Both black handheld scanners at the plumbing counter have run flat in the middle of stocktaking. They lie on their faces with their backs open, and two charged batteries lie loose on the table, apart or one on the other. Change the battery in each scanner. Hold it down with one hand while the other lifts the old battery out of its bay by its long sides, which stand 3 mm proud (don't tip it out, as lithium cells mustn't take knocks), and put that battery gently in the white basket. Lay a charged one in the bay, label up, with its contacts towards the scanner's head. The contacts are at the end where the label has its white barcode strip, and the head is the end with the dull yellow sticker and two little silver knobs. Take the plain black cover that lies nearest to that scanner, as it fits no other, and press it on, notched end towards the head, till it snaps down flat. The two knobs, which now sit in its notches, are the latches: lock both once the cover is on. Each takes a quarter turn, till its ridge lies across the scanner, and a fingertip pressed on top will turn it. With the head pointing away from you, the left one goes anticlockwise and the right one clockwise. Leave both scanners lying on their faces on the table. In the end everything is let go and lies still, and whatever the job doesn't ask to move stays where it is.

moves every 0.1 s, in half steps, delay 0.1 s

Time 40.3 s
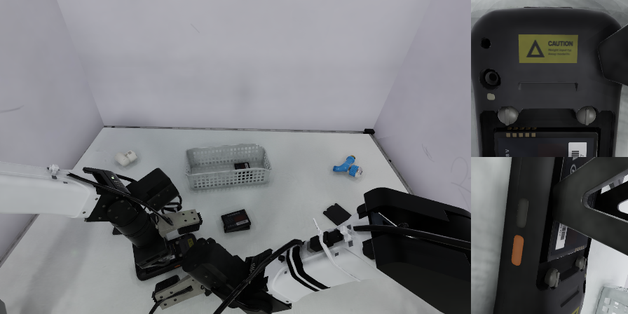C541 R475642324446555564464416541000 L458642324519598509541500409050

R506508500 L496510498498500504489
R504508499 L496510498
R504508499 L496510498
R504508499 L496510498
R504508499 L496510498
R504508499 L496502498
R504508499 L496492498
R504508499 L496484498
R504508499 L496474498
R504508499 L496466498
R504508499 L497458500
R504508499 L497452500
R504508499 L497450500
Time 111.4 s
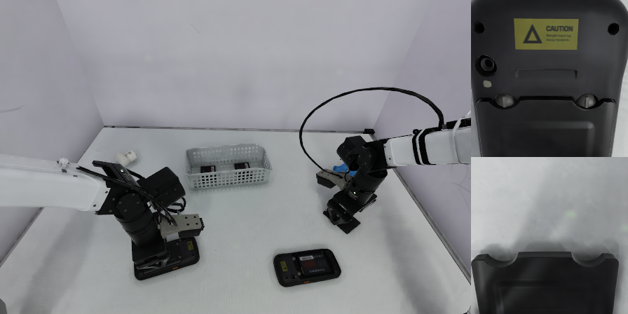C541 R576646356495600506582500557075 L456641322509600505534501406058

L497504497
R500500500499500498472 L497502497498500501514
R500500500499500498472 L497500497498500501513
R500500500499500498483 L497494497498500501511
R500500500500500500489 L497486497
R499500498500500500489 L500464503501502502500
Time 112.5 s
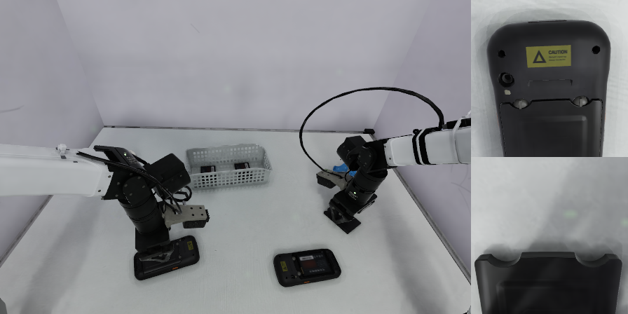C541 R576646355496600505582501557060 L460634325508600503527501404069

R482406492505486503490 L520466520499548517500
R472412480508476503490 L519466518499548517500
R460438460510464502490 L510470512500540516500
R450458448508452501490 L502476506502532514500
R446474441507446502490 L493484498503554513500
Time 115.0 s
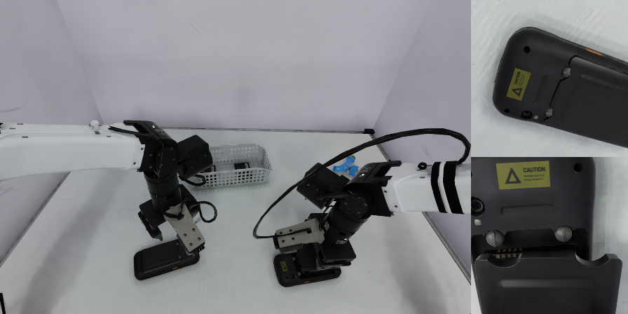C541 R547637320489599505489493599059 L465627331499600501423500436069

R488500495504494510490
R486496496504494510490
R485490497504494510490
R485488497504494510490
R486488496502494509490
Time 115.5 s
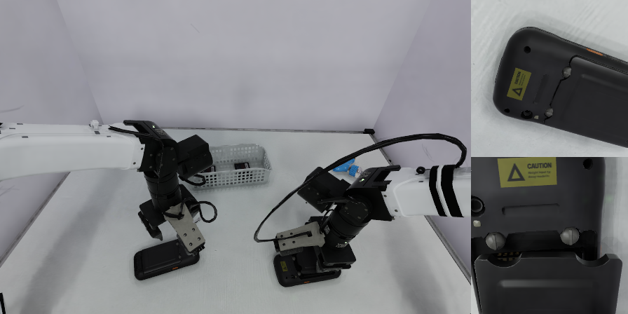C541 R547638320488599506488493599059 L465627331499600501423500436069

R486488496502494509490
R489488496504494507490
R490488498502496506490
R493492498
R497498500
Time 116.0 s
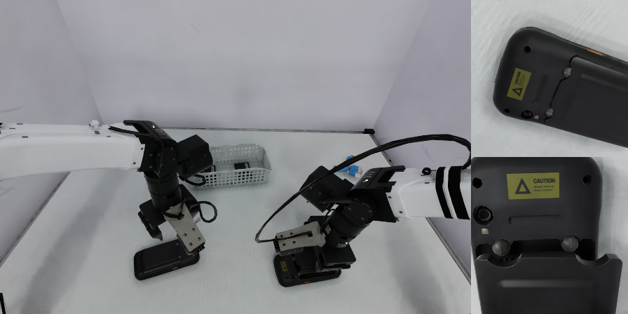C541 R546637320484599507486491599059 L465627331499600501423500436069

hold
hold
hold
R498504501 L493508492502500496460
R498508501502498499490 L485518486502500496460
R498512501 L473532475503500495460
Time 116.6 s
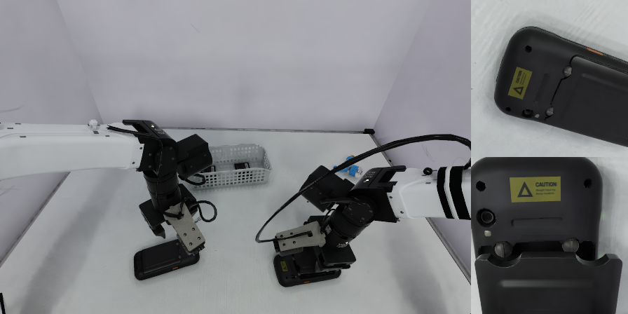C541 R546637319484598506486491599059 L465627331500600502423501436043

R500518500 L468544469503500495470
R504524499 L468552469503500495476
R506526498 L475550474505500493495
R506524498 L487540485505500493500
R504520499 L491540489502500499500
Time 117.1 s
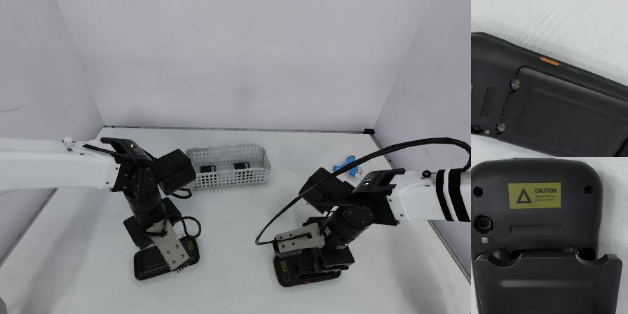C541 R545638320483598508485490598059 L458632325502600504423504436000

R506518498 L493540492
R506516498496500495490 L492538491
R507516496496498495490 L490540488494500505500
R507514496496500495490 L491538489492500507500
R506508498 L491536489492500507500
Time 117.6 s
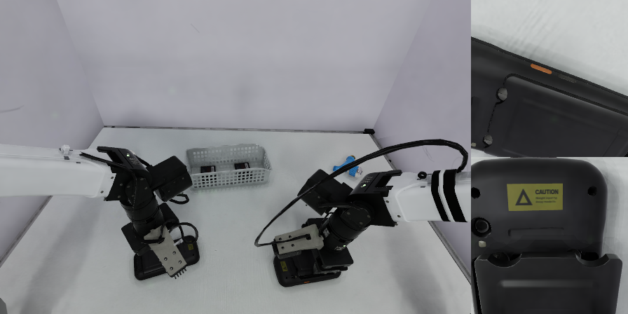C541 R545639320483598507485490598059 L458635324504600505423506436000

R504504499 L490542488492500509500
R503504500 L485548486489500512500
R503504500 L485548486489500512500
R503504500 L484550485488502513500
R503504500 L484550485489500512500
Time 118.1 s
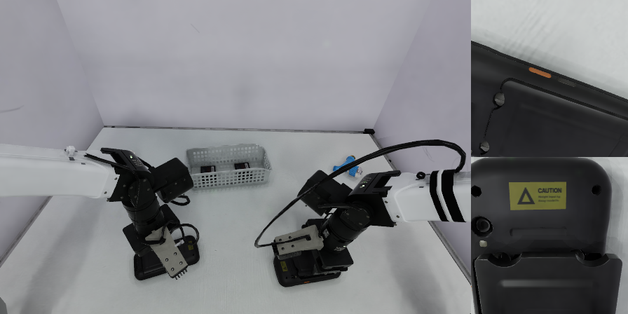C541 R545640319483598507484491598059 L458636324503600504423505436000

R503504500 L485546486491500511500
R503504500 L485542486491502511500
R502504499 L485538486492502509500
R502504499 L485536486492502509500
R502504499 L485536486492502509500
R502504499 L485536486492502509500
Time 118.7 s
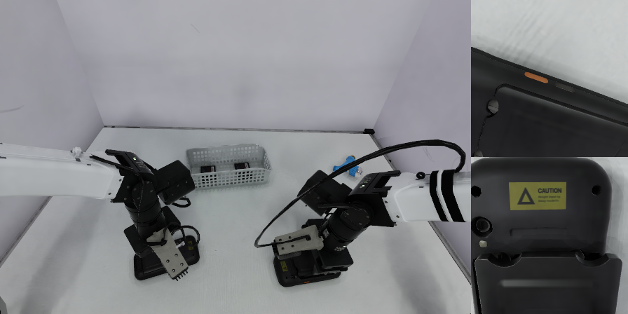C541 R545640319483598507484491598059 L457638324501600503423503436000

R502504499 L487532488492502509500
R502504499 L492520491494502505500
R502504499 L495512494
R503504500 L495512494
R503504500 L495512494
R503504497 L495512494
R502504499 L495512494
R502504499 L495512494
R502504499 L495512494
R502504499 L495512494
R503504497 L495512494
R503504500 L495512494
R506504498497500497490 L495496494
R509506495 L496480495
R509508492495500494490 L501462502
R512508492493500492490 L509444508498500501500
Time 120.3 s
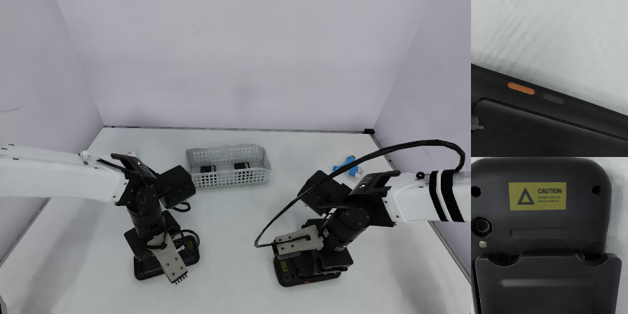C541 R545640319483598507484491598059 L456641323498600500423499436000

R512508492493500492490 L529446525502500496500
R512508492495500494490 L540456534505500493500
R512508492495500494490 L535472531503500495500
R512508492495500494490 L531484526503500495500
R512508492495500494490 L529486525503500495500
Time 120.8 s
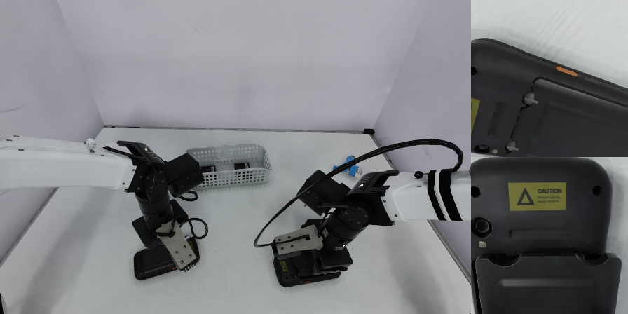C541 R545640319484599506484491598059 L461636327500600501423501436000

R512508492495500494490 L531484526505500493500
R512508492495500494490 L531484526506500492500
R512508492495500494490 L528484523506500492500
R512508492495500494490 L523486520506500492500
R512508492495500494490 L521490519506500492500
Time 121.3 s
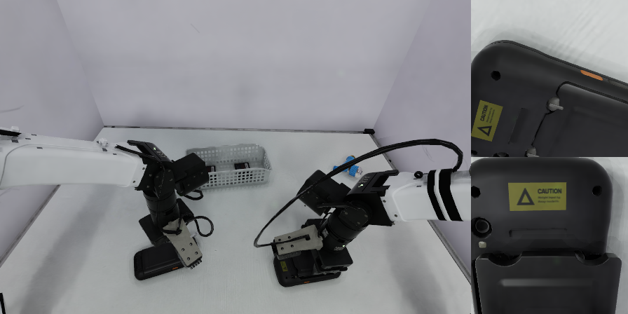C541 R545640319484599506484491598059 L463637329499600501423500436000

R511508491495500494490 L519494516505500493500
R512508492495500494490 L517498514505500493500
R512508492495500494490 L515494514505500493500
R513508491495500494490 L512490511505500493500
R512508492495500494490 L511488509503500495500
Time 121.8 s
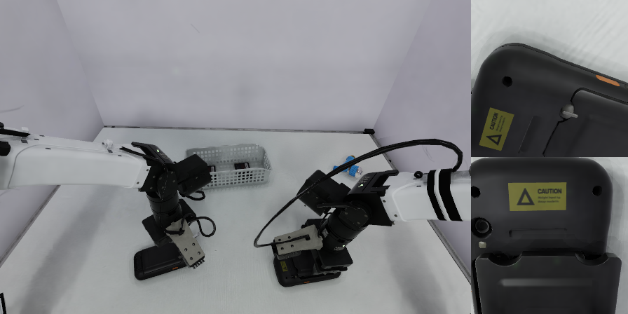C541 R545640319484599506484491598059 L465639330500600502423501436000

R512508492495500494490 L508488506
R512508492495500494490 L508488506
R513508491495500494490 L508488506
R512508492495500494490 L508488506
R512506492495500494490 L508488506
R512506492495500494490 L507488505
R512506492495500494490 L507488505
R512508492495500494490 L505490503
R512506492495500494490 L504492502
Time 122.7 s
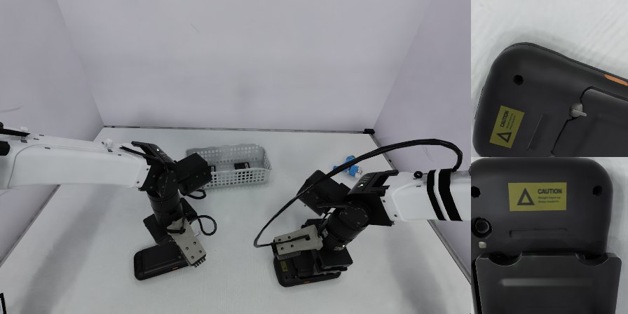C541 R545640319484599506484491598060 L465638331501600503423503436000

R512506492495500494490 L503494500
R512506492495500494490 L503494500
R512506492495500494490 L501494502
R512508492495500494490 L501496502
R512506492495500494490
R512506492495500494490
R512506492495500494490
R512506492496500495490 L499504498500500500500
R512506492496500495490 L496510498498500504500
R512506492496500495490 L495510497
R512506492496500495490 L495516497
R512506492496500495490 L493522495497500505500
R512506492496500495490 L493524495495500507500
R512506492496500495490 L490530495494500508500
R512506492496500495490 L489534494492500509500
R512506492496500495490 L489536494492500509500
R512506492496500495490 L491534492492500509500
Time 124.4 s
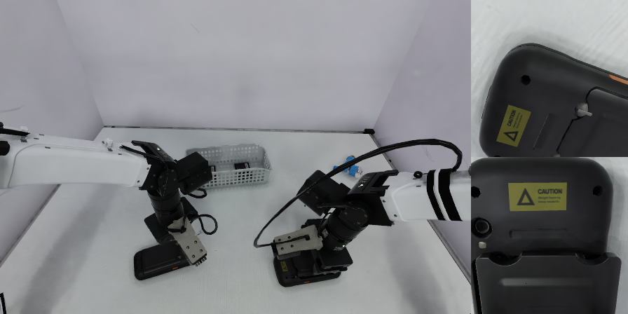C541 R545640319484599506484491598060 L466638331502600503423503436000

R512506492496500495490 L491530492494500508500
R512506492496500495490 L492526494494500508500
R512506492496500495490 L492526494495500507500
R512506492496500495490 L492526494495500507500
R512506492496500495490 L493522495495500507500
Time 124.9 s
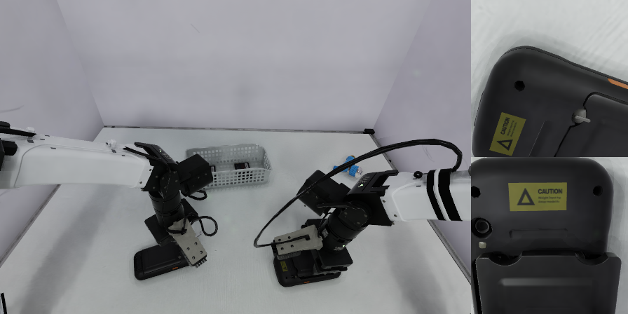C541 R545640319484599506484491598060 L466640331500600501423501436000

R512506492496500495490 L493516495
R512506492496500495490 L495514497
R512506492496500495490 L495512497
R512506492496500495490 L495512497
R512506492496500495490 L495512497
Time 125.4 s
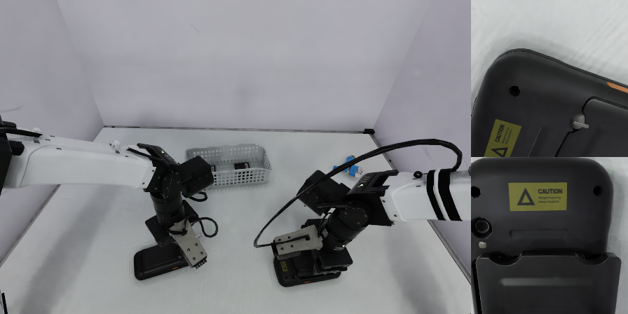C541 R545640319484599506484491598060 L465641331499600500423500436000

R512506492496500495490 L495512497
R512504492496500495490 L495512497
R512506492496500495490 L495512497
R512504492496500495490 L495512497
R512504492496500495490 L495512497
R509504492496500495490 L495512497
R509504492 L495512497
R509504492 L495512497
R508502493 L495512497498452504500
R506500495499500498490 L495512497498406504500
R506500495 L495512497498364504500
R505498496 L495512497497342503500
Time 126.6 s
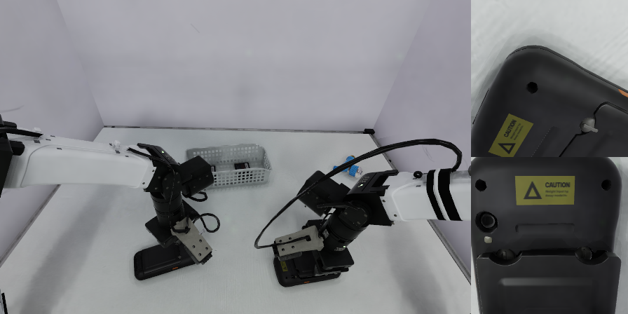C541 R546640319486599505484493598060 L465641331499600501438500421000

R500494500 L496512495498330501500
R498492501 L496512495498324501500
R498492501 L498512494498322501500
R498492501 L498512494497320500500
R498494501 L499512493497320500500
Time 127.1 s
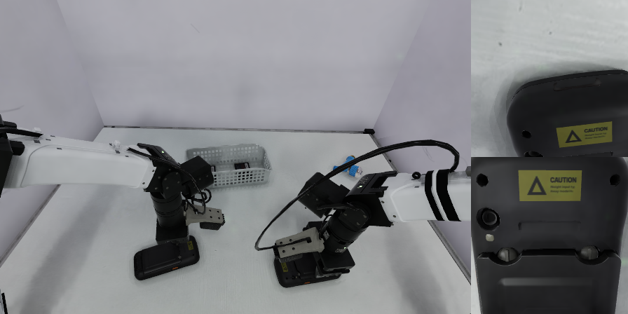C541 R546641318486599504484494598060 L465641331498600501529501404000

R498494501 L500512494499318498500
R498494501 L500512494497366500500
R500494503 L500512494497412500500
R498494501 L502500496499452496500
R498496501 L504486499502474493500
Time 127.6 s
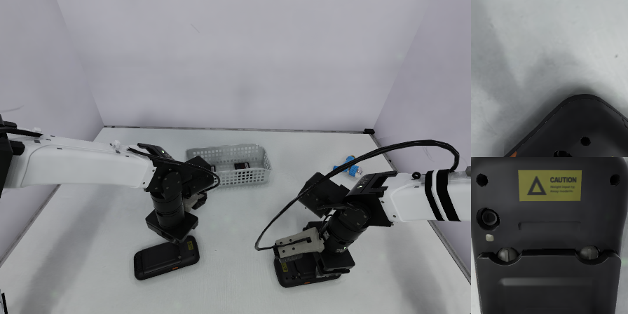C541 R547641318486599504484494598060 L465641331498600500589502454000

R498496501 L508468501506484489500
R500496503 L513450502511490485500
R497496503 L515446484509494486500
R497496503 L518444471509494486500
R497496503 L515450466508496491500
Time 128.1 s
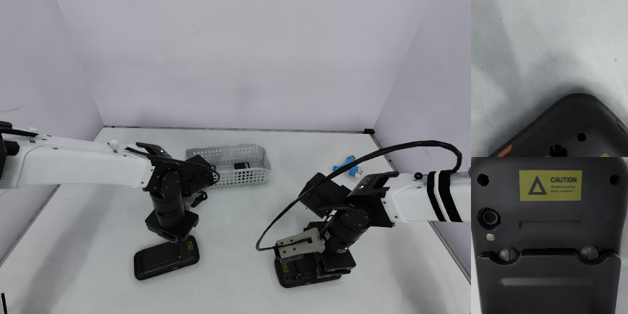C541 R547641318486599504484494598060 L466639330500600501592500460000

R498496504 L510466465505494493500
R498496504 L502478472503494497500
R497498503 L496484474502494499500
R497498503 L497482479503494497500
R497498503 L498480486505494496500
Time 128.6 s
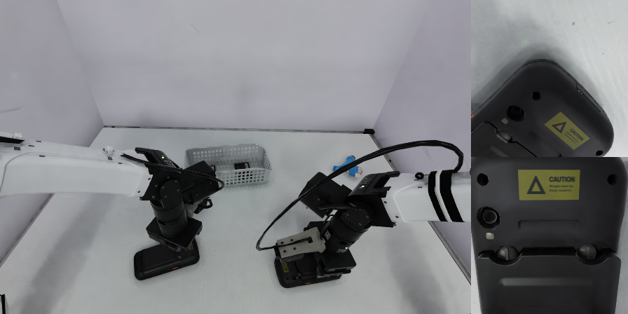C541 R547640318486599504484493598060 L468638324501600501592499460000

R497498503 L498484491505494496500
R497498503 L499486498506494495500
R497498503 L498490501506494495500
R497498503 L500492503506496495500
R497498503 L503488503508496493500
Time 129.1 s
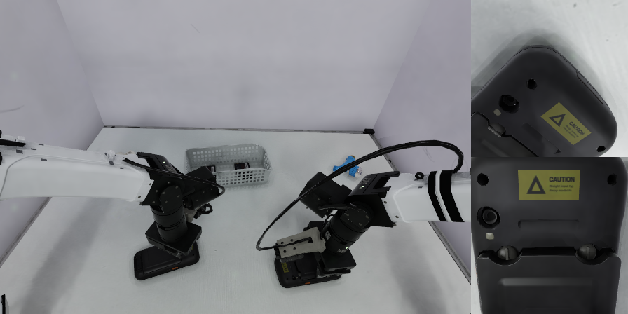C541 R547640318486599504484493598060 L468639322500600500592500461000

L503486503508496493500
L503484503506496495500
L501482504506496495500
L501482504506496495500
R497498503 L501482504506496495500
L501482504506498495500
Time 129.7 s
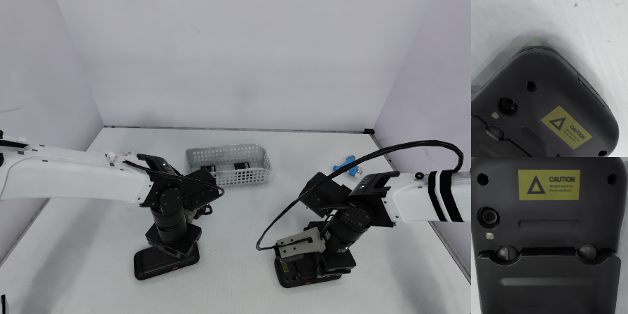C541 R547640318486599504484493598060 L468640322500600500592500461000

L501482504506498495500
L503484503505498496500
L501492502
hold
hold
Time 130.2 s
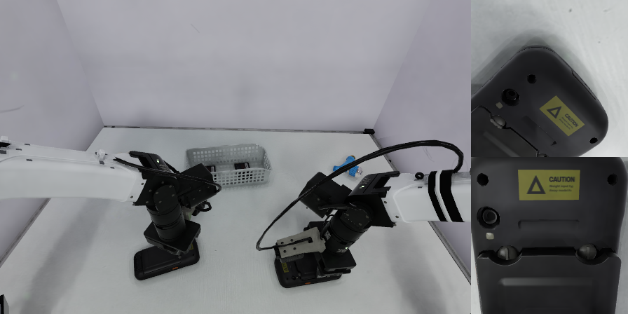C541 R547640318486599504484493598060 L468637322503600502593498463000

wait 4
L498504501
hold
hold
hold
R502504499499500498490 L497510500498502501500
R503506497497500497490 L496516498497502505500
R503504497 L496516498
R503506497 L495522497495500507500
R505508496496500495490 L495524497495500507500
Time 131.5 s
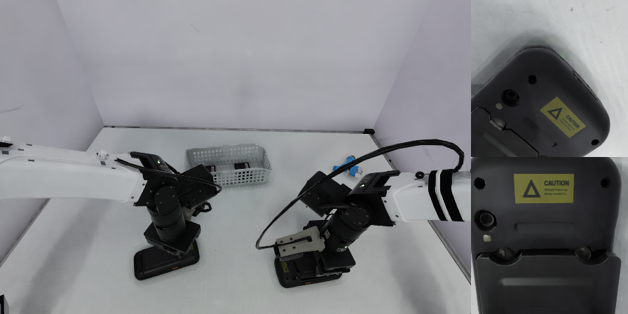C541 R546640319485599505484493598060 L468638322503600502593498463000

R508510493496500495490 L495522497495500507500
R508510493496500495490 L493524495495502507500
R508510493495500494490 L493526495495502507500
R508510493495500494490 L495522497495502507500
R508510493496500495490 L495520497497500505500
